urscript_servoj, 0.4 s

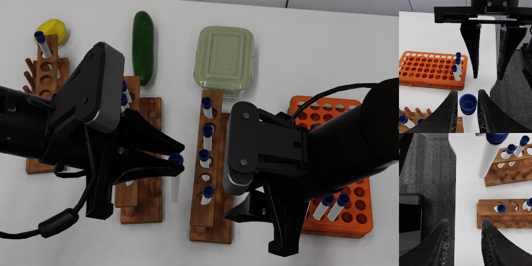R joints 28 83 -68 30 66 -64, 200 -51 256, -3 53 -85, 100 1 -3, 24. L joints -26 75 -56 -63 54 89, 222 26 300, 10 -85 -51, -99 -11 -1, 15. Camera 11 -25 739, 49 5 -87, 9 -100 0
servoj([0.4928, 1.4467, -1.1897, 0.5250, 1.1531, -1.1224]) # right
rq_move(193) # right
servoj([-0.4617, 1.3145, -0.9834, -1.1033, 0.9456, 1.5475]) # left
rq_move(218) # left

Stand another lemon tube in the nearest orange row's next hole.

servoj([0.5320, 1.4666, -1.2261, 0.5036, 1.1358, -1.0765]) # right
rq_move(191) # right
servoj([-0.4870, 1.3391, -0.9852, -1.1529, 0.9969, 1.6153]) # left
rq_move(255) # left
